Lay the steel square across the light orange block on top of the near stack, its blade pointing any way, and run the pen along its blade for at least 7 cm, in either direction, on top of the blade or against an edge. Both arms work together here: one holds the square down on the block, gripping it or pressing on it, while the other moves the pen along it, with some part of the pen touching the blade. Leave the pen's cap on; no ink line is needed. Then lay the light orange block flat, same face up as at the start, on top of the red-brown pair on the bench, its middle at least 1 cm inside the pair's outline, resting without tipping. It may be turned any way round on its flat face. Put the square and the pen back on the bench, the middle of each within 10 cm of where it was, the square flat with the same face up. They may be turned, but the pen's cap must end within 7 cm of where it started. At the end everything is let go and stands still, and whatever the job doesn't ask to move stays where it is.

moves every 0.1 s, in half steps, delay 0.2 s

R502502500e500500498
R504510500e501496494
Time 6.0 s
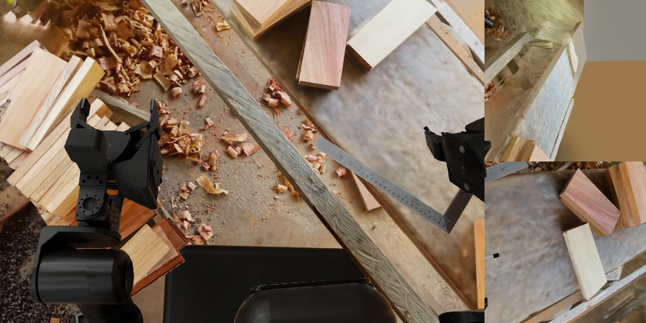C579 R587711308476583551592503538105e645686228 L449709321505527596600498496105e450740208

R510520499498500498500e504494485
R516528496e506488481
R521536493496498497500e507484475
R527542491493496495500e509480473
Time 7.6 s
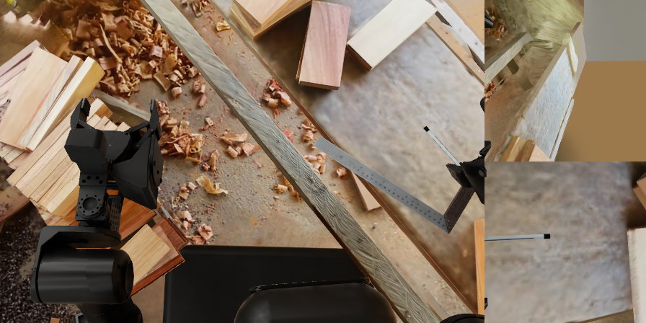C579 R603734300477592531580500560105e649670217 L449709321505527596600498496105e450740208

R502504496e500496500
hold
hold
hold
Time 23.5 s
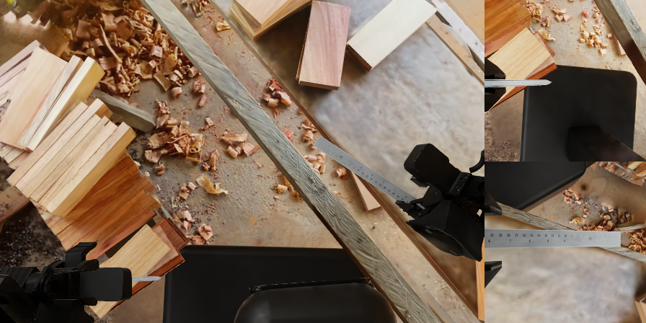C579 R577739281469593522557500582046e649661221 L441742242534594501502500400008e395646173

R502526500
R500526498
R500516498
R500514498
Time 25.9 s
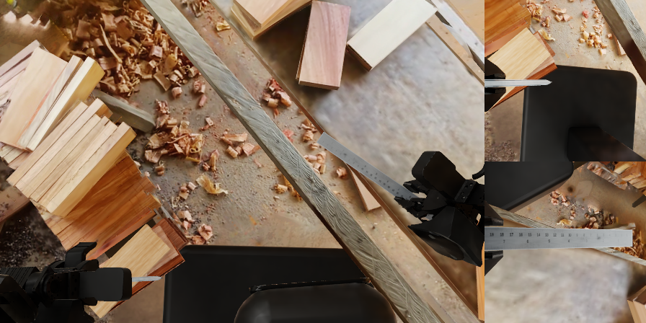C579 R576741281461588526557501582025e649660213 L441742242534594501502500400008e395646173

R498496504
R498496504
R498496504
R498496502
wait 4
R494500501e501502506
R476502501500492498490e502506532
R450506500498478496490e500514568
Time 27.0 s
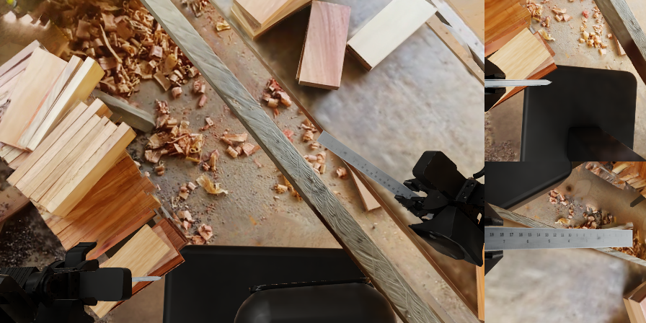C579 R576741282460588527557500582025e649660213 L441742242534594501502500400008e395646173

R427508497497468494490e494522599
R412506492499464494490e484528619
R400502486499460494490e471534630
R393498481501458494490e456538636
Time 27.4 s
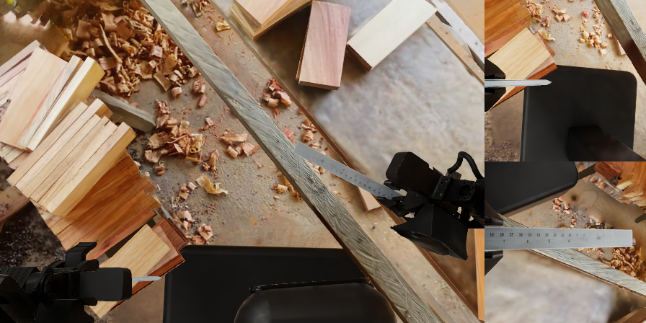C579 R565741281460589520543499590025e648663227 L441742242534594501502500400008e395646173

R392494475503458496490e445540627
R400492470504460498490e439538612
R414490470504464500490e438532590
R434490474504472500490e450524566
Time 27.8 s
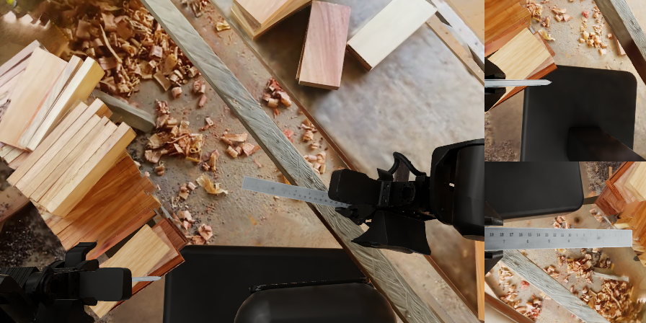C579 R545741277459591510516496599025e640670252 L441742242534594501502500400008e395646173

R460494483502484500490e467516540
R483498494500494500490e486508516
hold
hold
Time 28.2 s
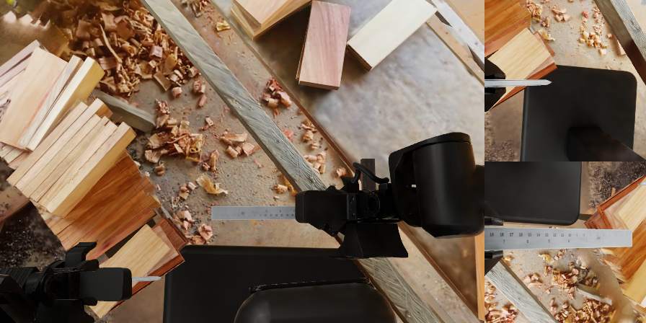C579 R533739273458591505499494600025e631674264 L441742242534594501502500400008e395646173

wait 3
R494504501e495506505
R472516503498496502490e478518521
R444532505496494502490e452534540
R417550500494492503490e426552555
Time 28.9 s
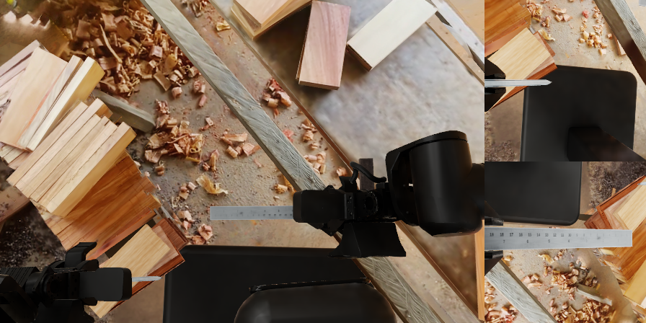C579 R532740273458591505499494600025e628676266 L441742242534594501502500400008e395646173

R396562490492488503490e402564558
R382572476492488503490e385572552
R374576461492486501490e374576541
R373574447492486501490e368574526
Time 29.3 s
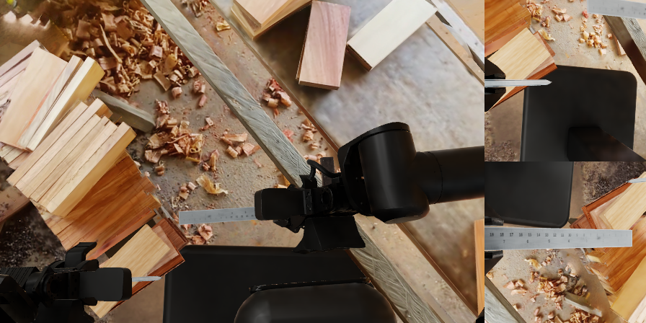C579 R514750273456590500493496600025e613686276 L441742242534594501502500400008e395646173

R380564438496486500490e374566511
R396552436498488500490e389554499
R421538445498490500490e414540492
R452524466498494500490e449524492
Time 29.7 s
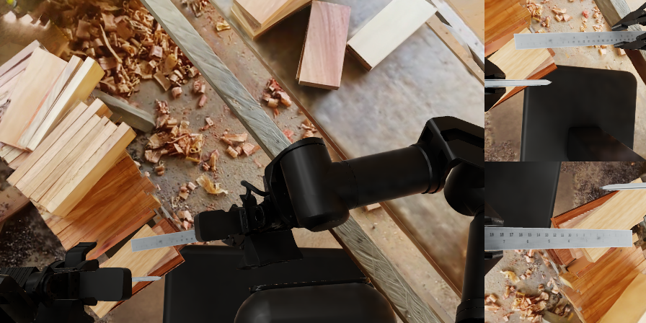C579 R489763264455589493484499599025e589699281 L441742242534594501502500400008e395646173

R482512486e481510496
R498504496
hold
hold
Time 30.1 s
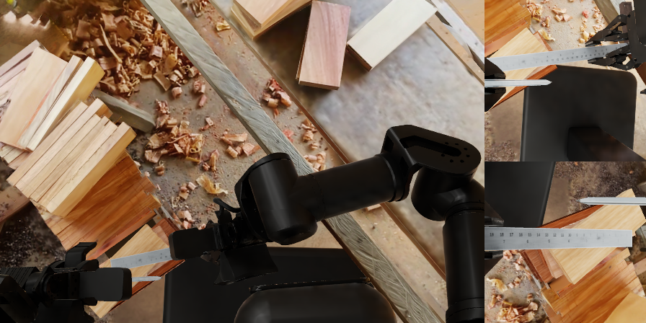C579 R481767258455589491480500598025e579704280 L441742242534594501502500400008e395646173

hold
R500508500501500506490 L498504504
R502516498499500510490 L497508508
R507526493497500506490 L493516513
R505530493 L492520515
R504526498 L492522515
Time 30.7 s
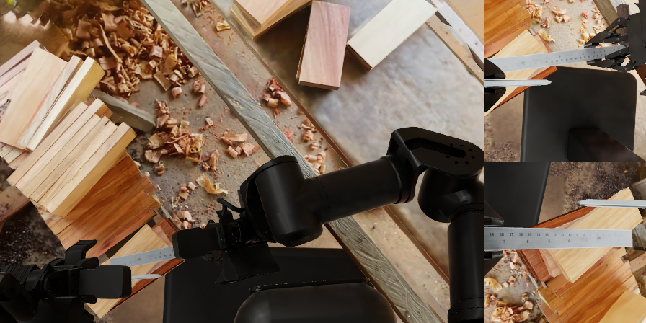C579 R480769258451587491480499598025e582704279 L441743243534594501502500400008e394647174

R504524500 L492522515
R502520500 L492522515
R502516500 L492522515
R500508500 L492524515
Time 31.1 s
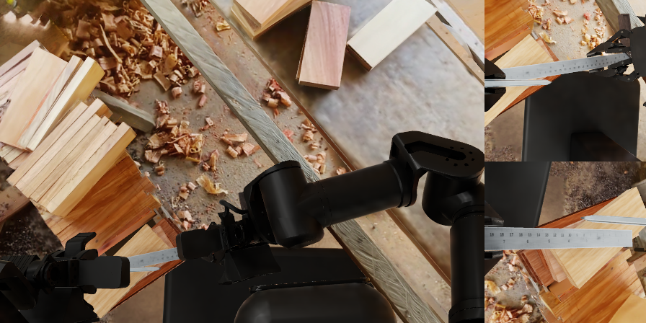C579 R481773258451586490480500598025e583705278 L439747247534594501502500400008e392650178

L492524515
L492522515
L490522515
L493522511
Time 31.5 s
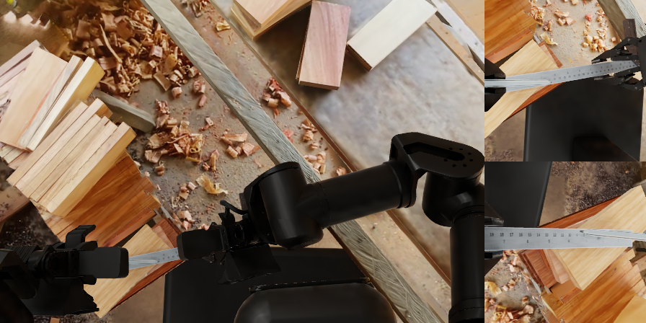C579 R481775258451587490480500598025e583706278 L438752250534594501502500400008e390653183

L497522506
L496522502
R498496498 L494520499
R498496498 L490516497
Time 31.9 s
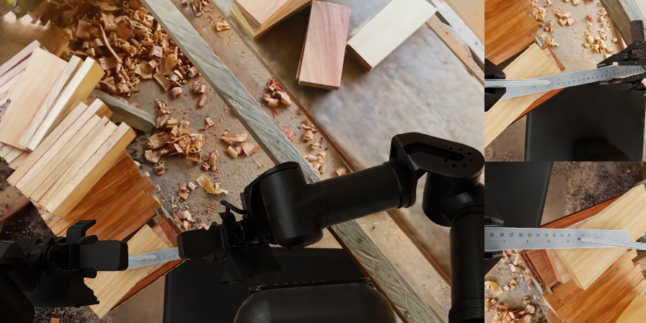C579 R481775258451587490480500598025e583706278 L437755252534594501502500400007e389656186

R498496498 L485514496
L477512495
L471508493
L465506492
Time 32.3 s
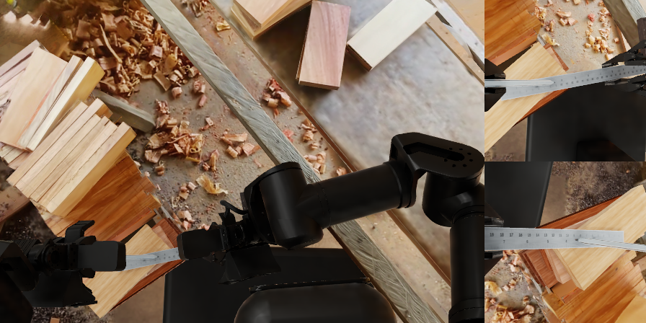C579 R481775258451587490480500598025e583706278 L435758252535594501502500400007e388656186

L469506492
L471506491
R502502502 L471506491
L469506492
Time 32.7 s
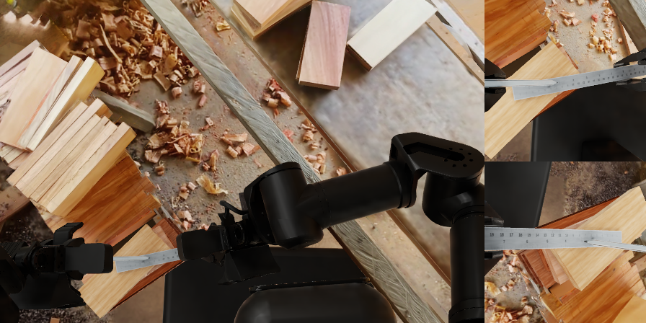C579 R481775257451586490480500598025e583706278 L430759252534594501502501400008e389655185

L471504491
L471504489
L471504491
L471506491
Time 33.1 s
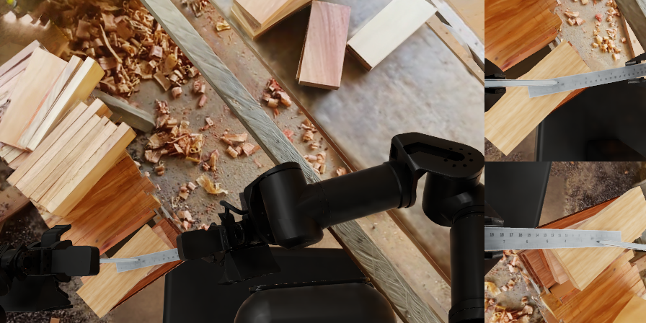C579 R481775257451586490480500598025e583706278 L424759251534594501502501400008e390654183

L471506491
L471504489
L471504489
L471504491
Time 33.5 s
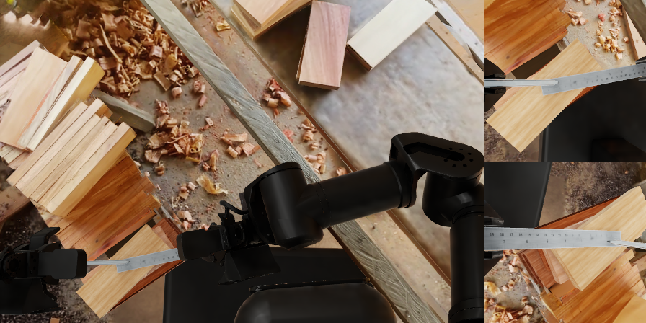C579 R481775258451586490480500598025e583706278 L419760249534594501502501400008e390653182

L471506491
L471504491
L471504489
L476496487
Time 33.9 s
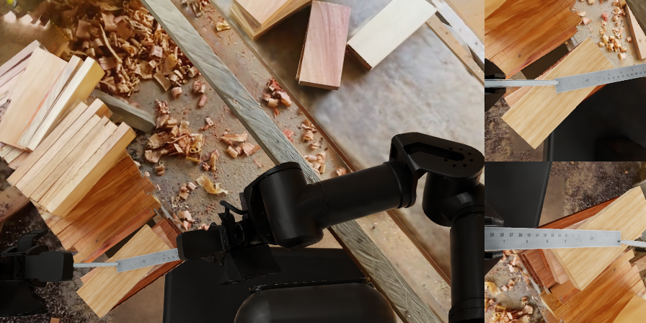C579 R481775258451586490480500598025e583706278 L413760248534594501502501400007e390652181

L484488484
L490484485
L492482487
L495486493
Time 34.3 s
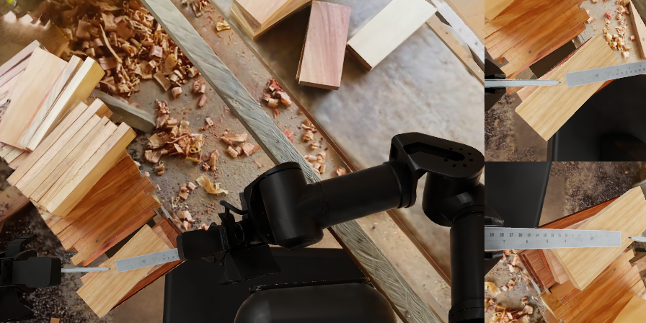C579 R481775258451586490480500598025e583706278 L409759246534594501502500400007e391651180

L497486492
L497486492
L497486492
R500492500 L497482490
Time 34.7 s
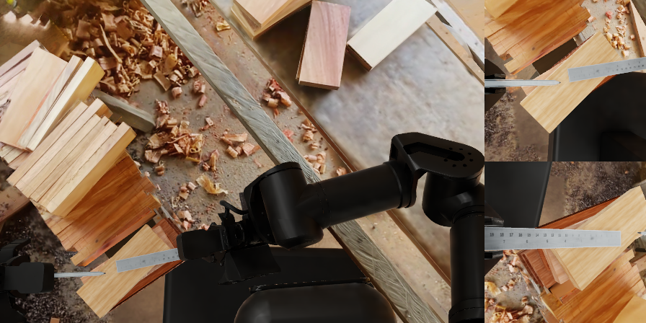C579 R481775258451586490480500598025e583706278 L407756244534594501502500400007e393648177

R500482500 L494478487
R498472500 L492478487
R496466498 L494478487
R496468498 L495482491
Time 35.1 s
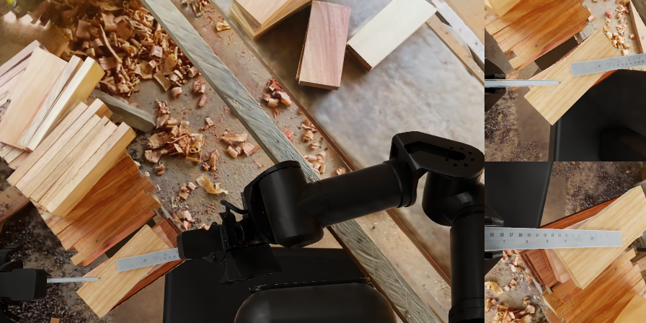C579 R481773258452587490481500598025e583705278 L406752241534594501502500400007e394646175

R496470498 L497486492
R496480498 L500492496
R496490498
R496496497
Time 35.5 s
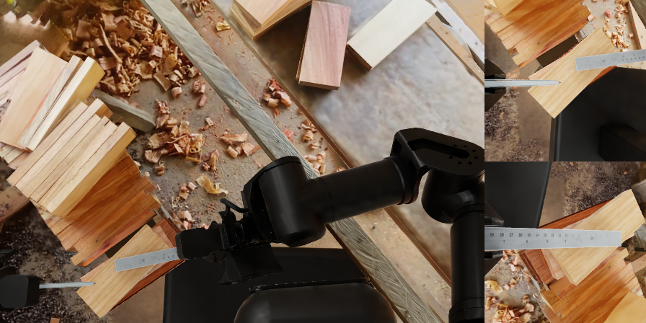C579 R481768258451587490481500598025e583704279 L404749239534594501502500400007e396644173

R496496497
R498496496
R498496496
R498496496
R498496498
hold
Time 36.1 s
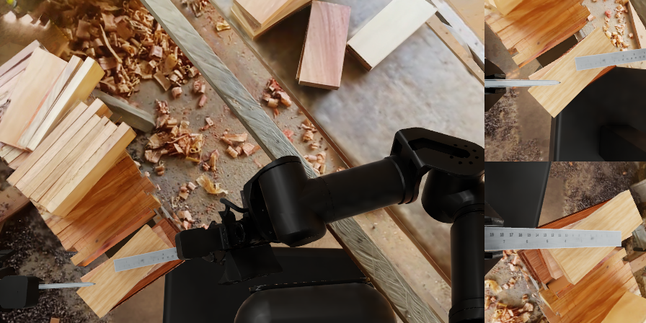C579 R481768258451587490480500598025e583704279 L404749239534594501502500400007e396644172

hold
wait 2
R494502499 L511502505
R488502497 L521504510
R490504499 L519504510
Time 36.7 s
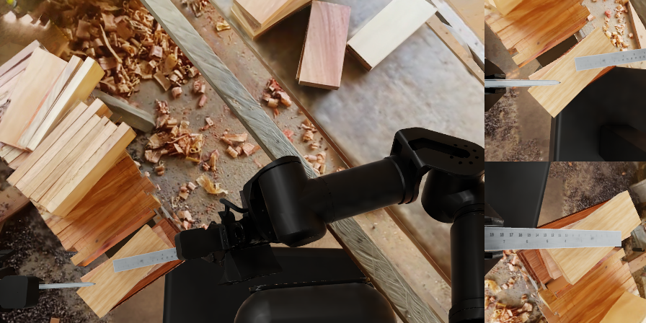C579 R481767258451587490480500598025e583704279 L405749239534594501502500400007e396644172

R492504501 L519504510
R490506501502500496490 L522506512
R488506499 L528508513
R488504497 L525508511
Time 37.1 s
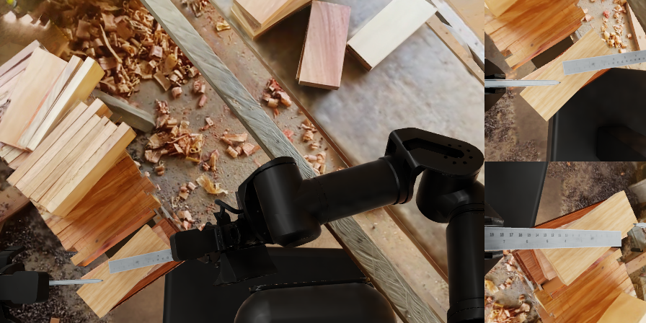C579 R479768257451587490480500598025e580704279 L409749241534594501502500400007e395644173

R490504501 L525506511
R488506499 L525506511
R488506499500502498490 L527506511
R490504499 L525508511
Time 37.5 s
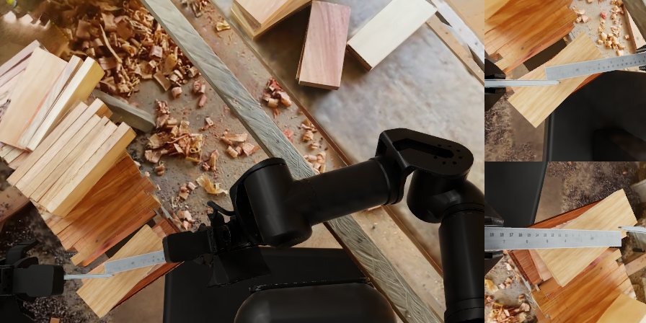C579 R476768257452587491480499598025e577705279 L414751244534594501502500400007e394646175

R490504499e482494504 L525508511
R490506499500502498490e483492506 L525506511
R492508501 L527506511
R492508501 L525506511
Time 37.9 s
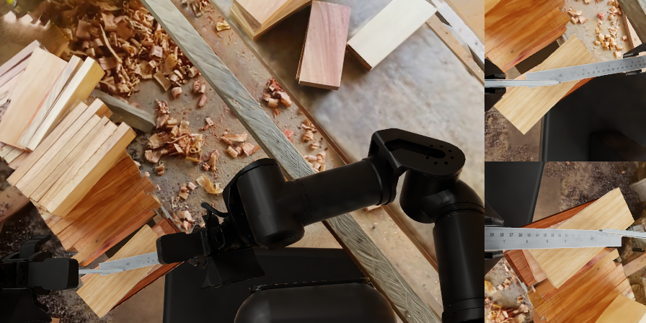C579 R473768256452587491480500598025e574705279 L419752246534594501502500400007e393647177

R496512502 L525508511
R498516502 L525508511
R502518502 L527508511
R502516500 L523506509
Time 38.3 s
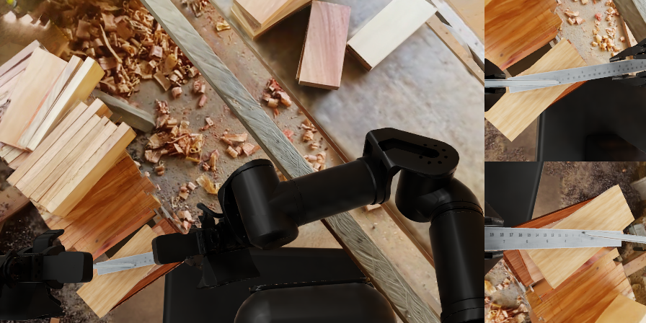C579 R472770256453588491481500598025e572705279 L424753248534594501502500400007e392649179

R502518500 L523510509
R502520502 L521514510
R502516500 L517510506
R502512500 L515512504
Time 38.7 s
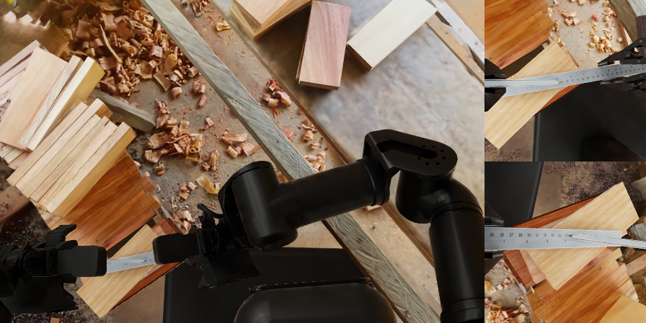C579 R472772256453588491481499598025e572705279 L429754251534594501502500400007e390652182

R502512500 L517516508
R502510502 L515520506
R504508502 L510520503
R504506502 L502522500
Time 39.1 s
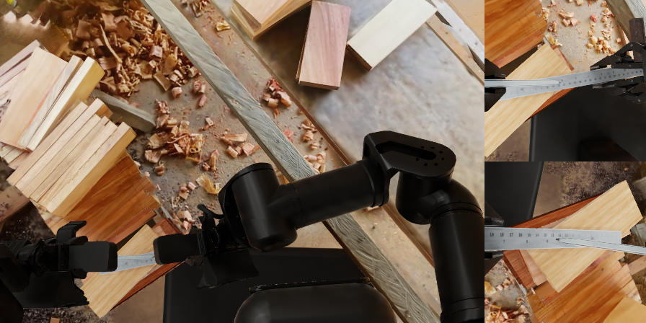C579 R472774256453588491481499598025e572706279 L433757252534594501502500400007e389655185

R504506502 L496522498
R504506502 L489518495
R504506502 L487516495
L477514493
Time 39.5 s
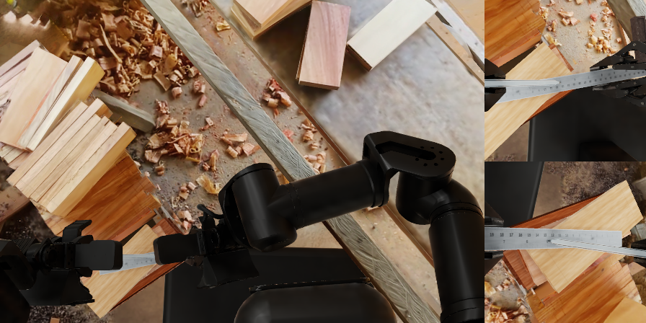C579 R472774256453588491481500598025e572706279 L434760253534594501502500400007e388657187

L469510492
L465508490
L467508492
L467508492
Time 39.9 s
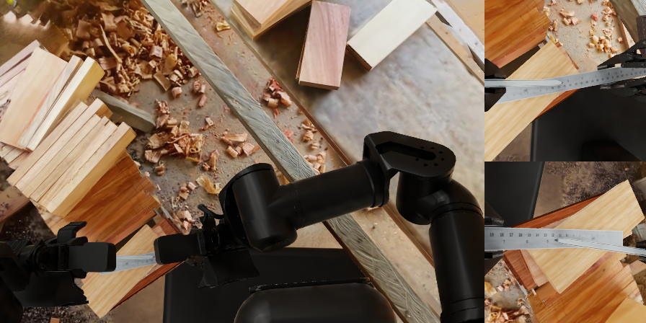C579 R472775256453588491481500598025e572706279 L430761252535594501502501400007e388656187

L467506490
L467506490
L467506492
L467506492
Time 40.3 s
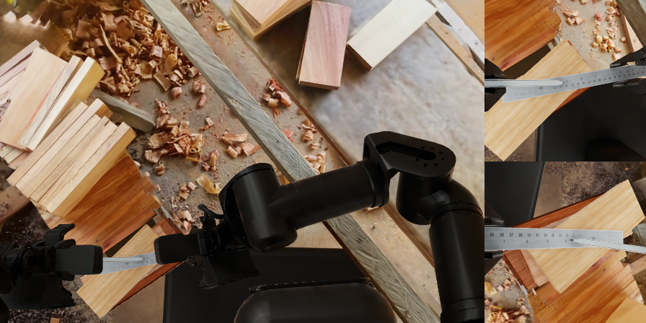C579 R472775256453588491481500598025e572706279 L425762251534594501502501400007e389655185

L467506490
L467508490
L467508490
L467506490
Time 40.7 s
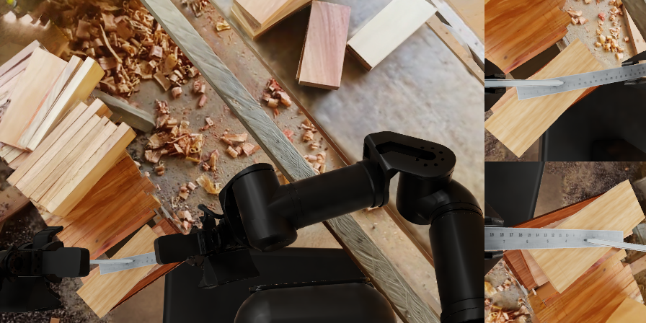C579 R472775256453588491481500598025e572706279 L419762250535594501502501400007e389654184

L465506490
Re497508494 L467506490
Re497508494 L467506490
L467506490
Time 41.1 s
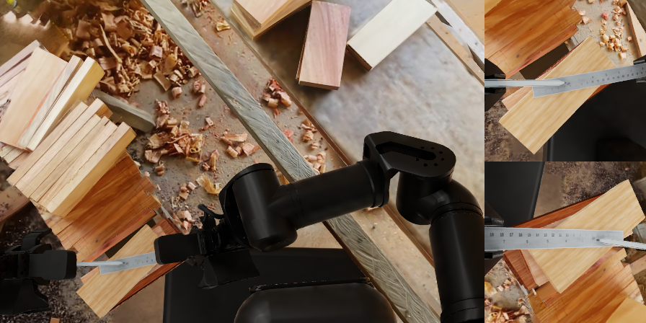C579 R472775256453588491481500598025e572706278 L414763249535594501502501400007e389654184

L467506490
L472500487
L476492483
L482486482
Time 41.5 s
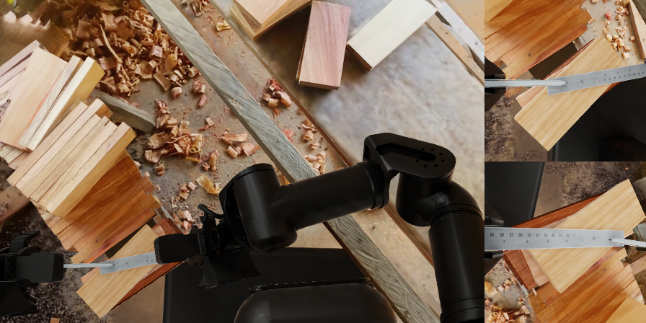C579 R472775256453588491481500598025e572707278 L408763248534594501502501400007e390653183

L486486484
L493490489
L493490491
L495486491
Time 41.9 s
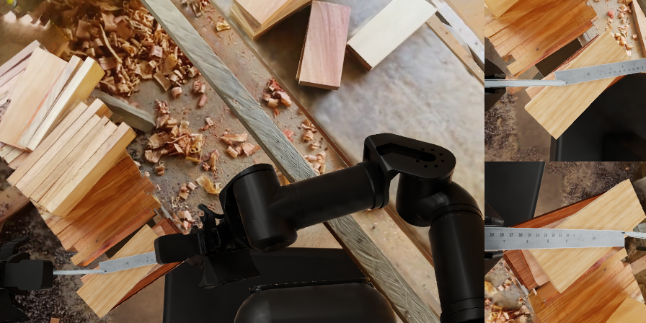C579 R472775256453588491481500598025e572707278 L405761245534594501502500400007e391651181

L493486491
R500490500 L493484489
R500480500 L490482487
R496470498 L488480487
